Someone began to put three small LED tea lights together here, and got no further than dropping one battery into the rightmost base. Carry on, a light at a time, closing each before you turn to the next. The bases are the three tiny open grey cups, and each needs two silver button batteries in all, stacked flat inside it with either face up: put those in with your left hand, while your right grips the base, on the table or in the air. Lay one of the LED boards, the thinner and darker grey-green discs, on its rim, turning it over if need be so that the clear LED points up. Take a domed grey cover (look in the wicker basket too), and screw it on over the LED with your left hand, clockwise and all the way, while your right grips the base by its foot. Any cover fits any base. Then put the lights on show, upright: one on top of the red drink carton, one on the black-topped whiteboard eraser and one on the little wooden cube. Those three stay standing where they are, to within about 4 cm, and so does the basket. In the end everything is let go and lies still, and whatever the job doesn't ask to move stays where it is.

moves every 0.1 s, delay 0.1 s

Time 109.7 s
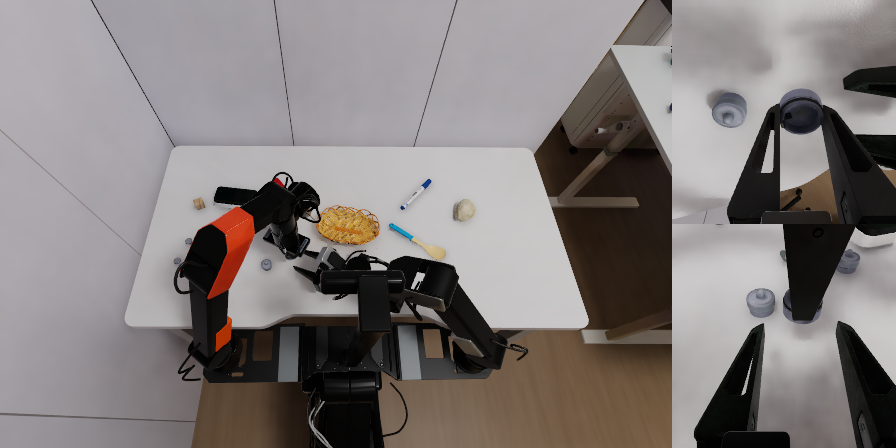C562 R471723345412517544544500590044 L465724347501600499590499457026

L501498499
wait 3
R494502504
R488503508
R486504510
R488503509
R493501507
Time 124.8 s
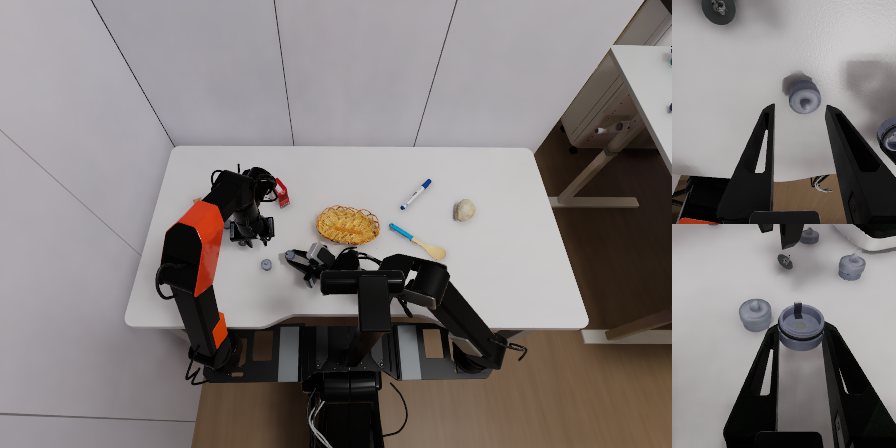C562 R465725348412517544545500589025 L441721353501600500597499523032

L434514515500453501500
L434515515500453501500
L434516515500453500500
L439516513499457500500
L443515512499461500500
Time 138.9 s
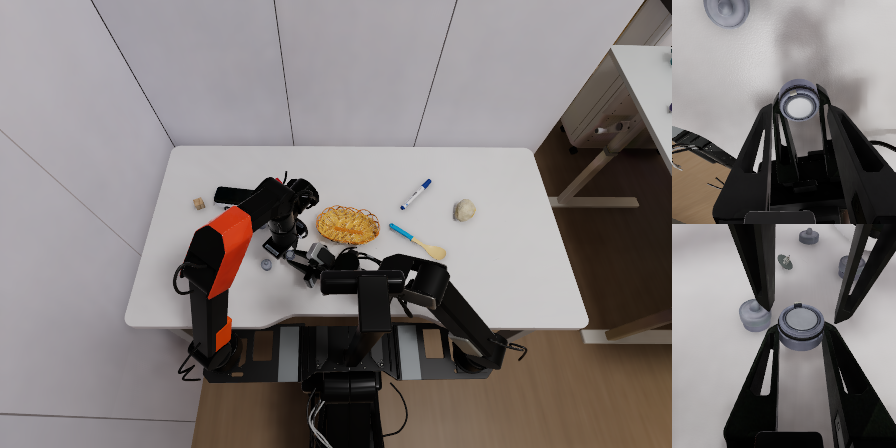C562 R465725348412517544545500589025 L465721346500600500561500579035

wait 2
L499495501500490500500
L497491501500481500500
L479499509500467500500
L461508517500456500500
L448515521500449500500
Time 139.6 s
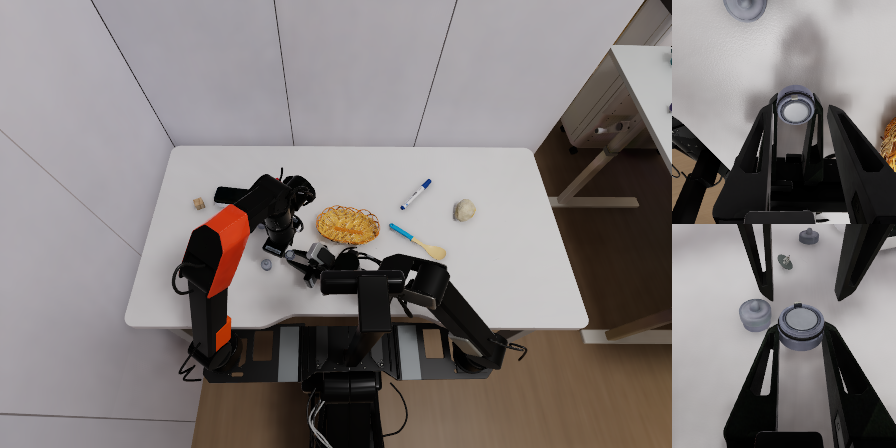C562 R465725348412517544545500589025 L462720349499600500531500595035

L447515520501447500500
L449515519500448500500
L452515518500451500500
L459513515500460500500
L465513512499467500500
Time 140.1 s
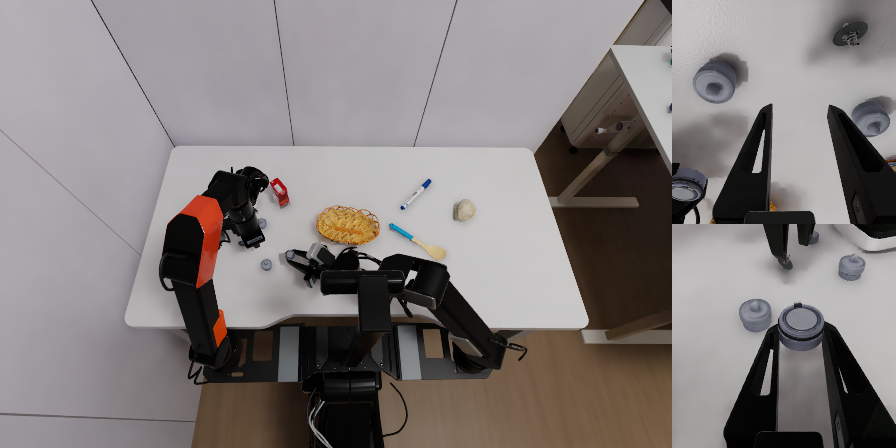C562 R465725348412517544545500589025 L440727358500600501447499585035

L474510509499475501500
L481508506499482501500
L490505502499491500500
L495503500
L498501500
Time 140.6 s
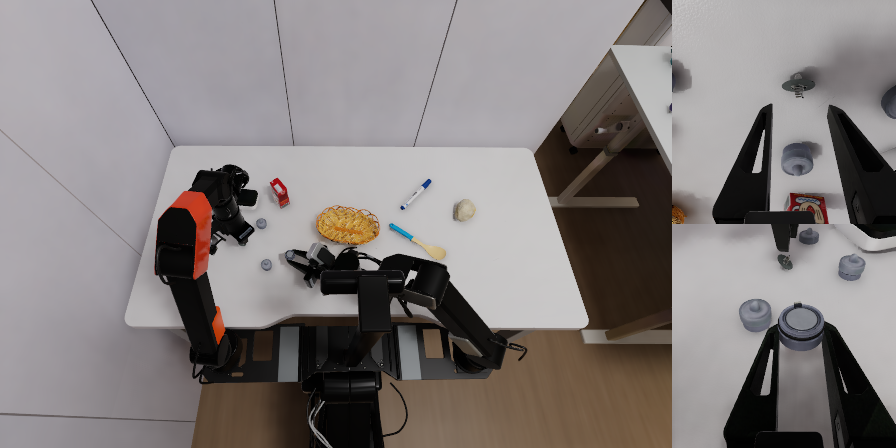C562 R465725348412517544545500589025 L431730362500600500422499563035

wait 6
L500506500508500493500
L501512499516500487500
L498512496519499486500
L498507496519499487500
L498504497514500490500
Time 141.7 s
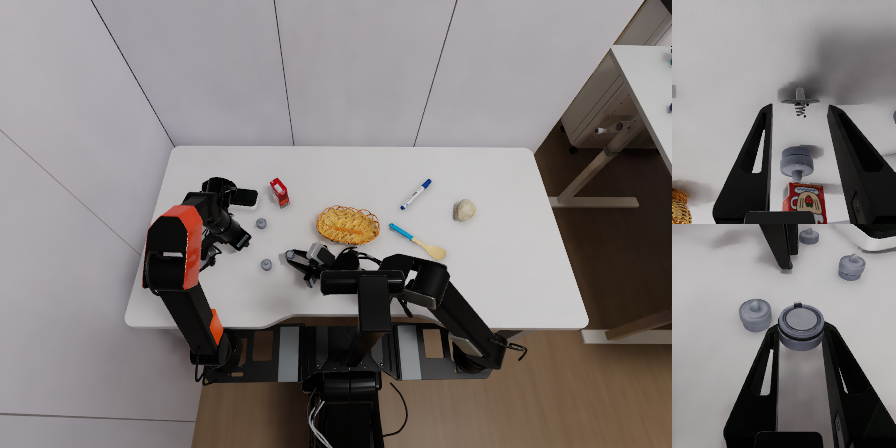C562 R465725348412517544545500589025 L431736363516597518422501563035

L498503497510500493500
L499501499507499496500
L499501498504499498500
L499500498501500499481
L499500498500500500481
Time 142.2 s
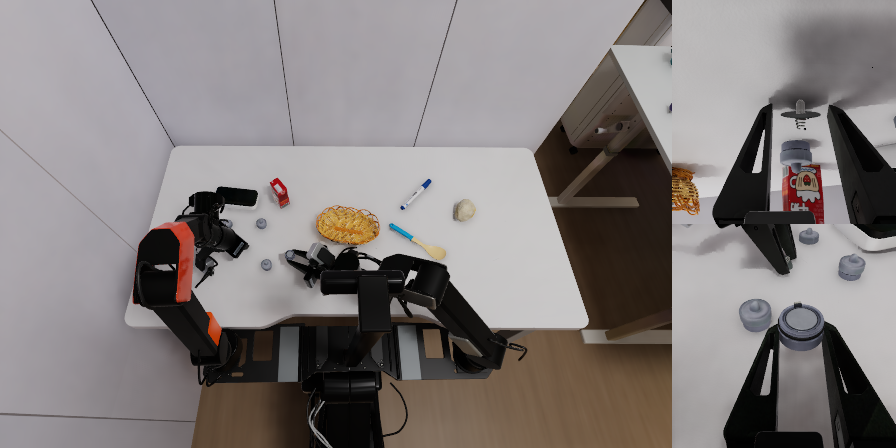C562 R465725348412517544545500589025 L431737363525592531422500563031

L500500499500500500488
L500499499500500500494
L500500499500500500494
L500500499500500500494
L500496499496504504504
L500491499492508507500
L500489503489513512500
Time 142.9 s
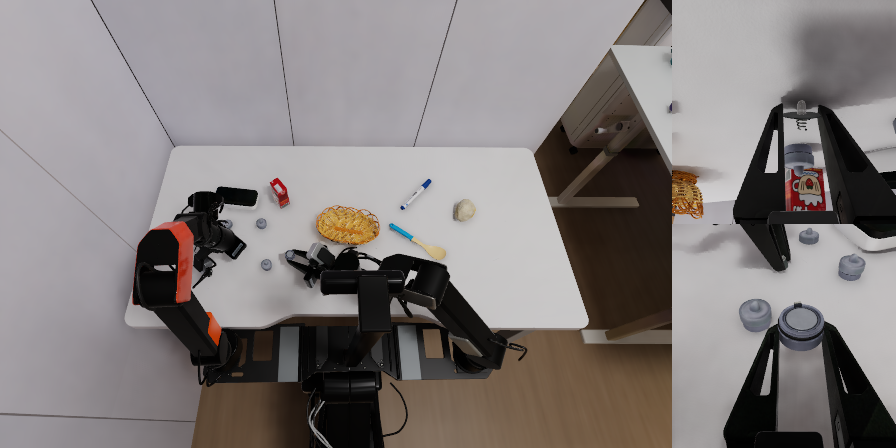C562 R465725348412517544545500589025 L431736361523594527424501565022

L500492505487516515500
L502496504484520519500
L502498504483522522500
L503500505483524525500
L503502505484525527500
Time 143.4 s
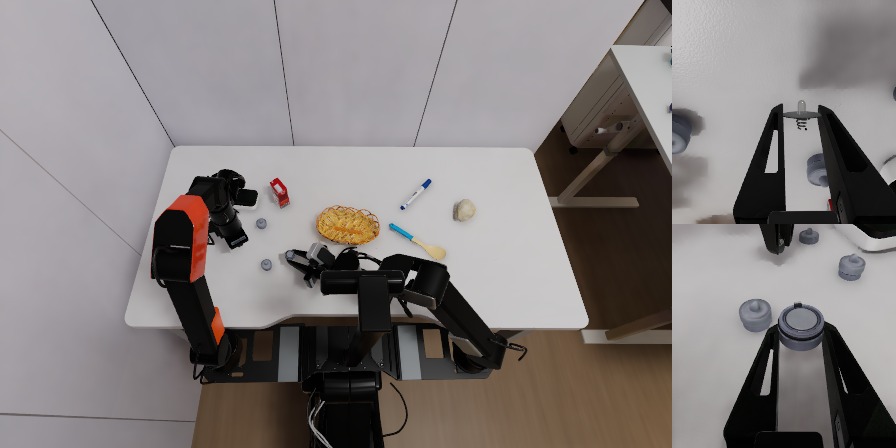C562 R465725348412517544545500589025 L429732360495600499448498585022

L504503504487525530500
L504504503489526531500
L505505502492525530500
L505506502495523528500
L504507501497521525500
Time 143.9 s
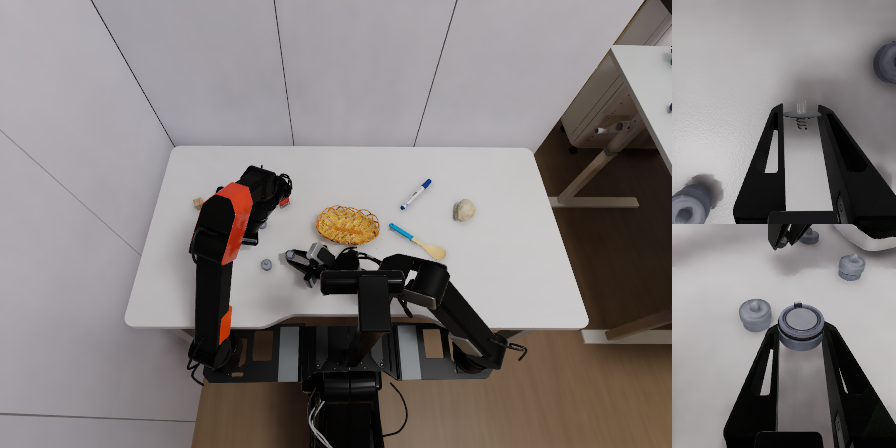C562 R465725348412517544545500589025 L427732361444583495488497599022

L503508499498519523500
L502510500500515519500
L503513500501512515500
L502510500500507508514
L502506499499502503514
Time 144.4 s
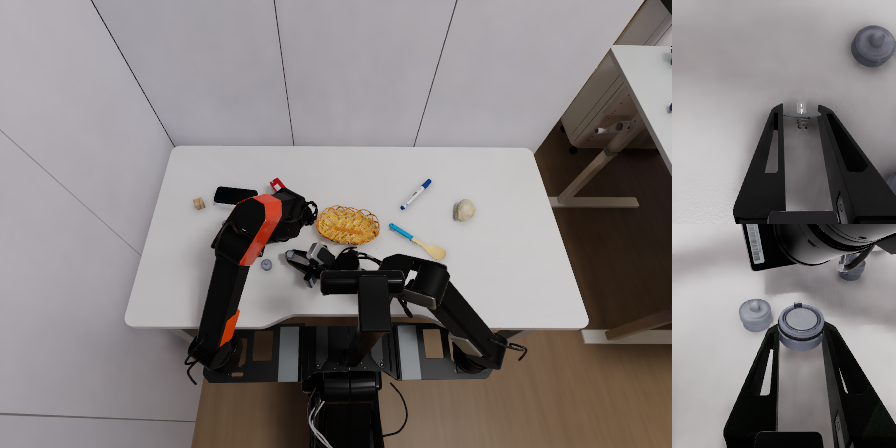C562 R465725348412517544545500589025 L427735362421560512515499599024

L501501501500500500510
hold
hold
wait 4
L500494500
L500488500500500499500
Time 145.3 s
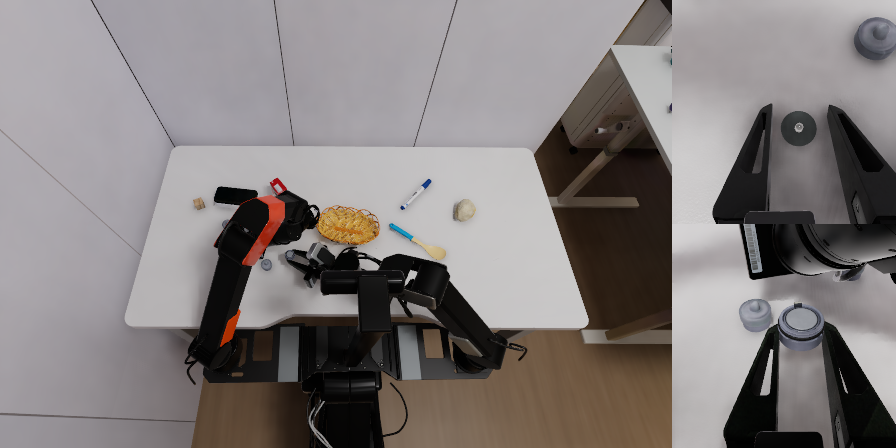C562 R465725348412517544545500589025 L427735361420559513516500599035

L501488500500493486483
L501490500500487473483
L499491502502483464489
L499492502504482462500
L498493502505484465500
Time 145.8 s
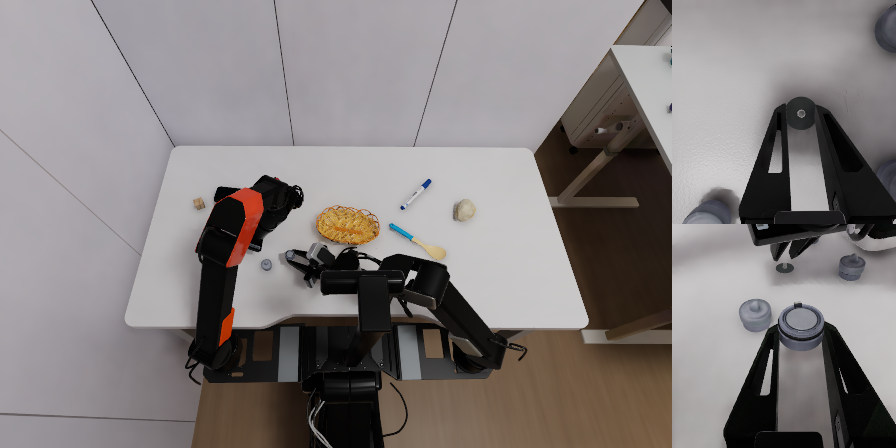C562 R465725348412517544545500589025 L430734360446584499500501600019

L497494502505486468500
L496495500505488474500
L496495500504490478500
L497496499503493484500
L497497500503494489500
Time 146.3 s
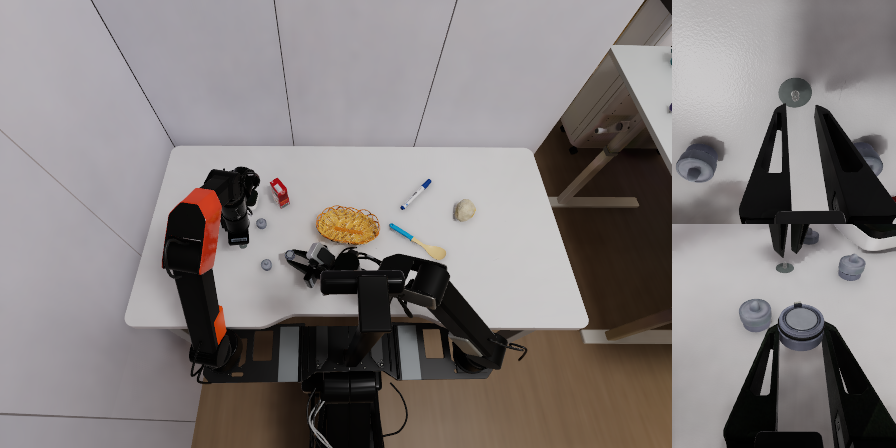C562 R465725348412517544545500589025 L431733361492600498480500598019

L498498499502497494500
L498498499
hold
hold
hold
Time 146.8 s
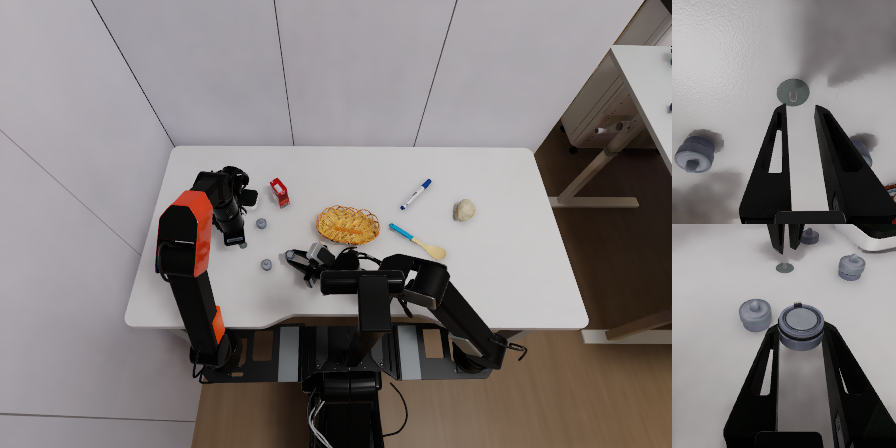C562 R465725348412517544545500589025 L430732362499600500477500597019

L502505498
L503510498
L503512497
L503511498
L502509498
L501506499
